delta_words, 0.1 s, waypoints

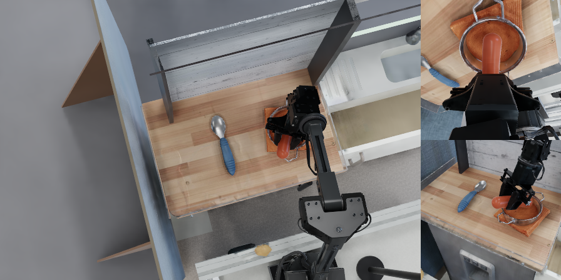R 161 1239 215, -12 91 -40, 96 0 -29, 26. Camera 1300, 0 99 17, 100 0 0

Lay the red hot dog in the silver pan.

R right 3 down 9 away 3 tipaway 1 close 13
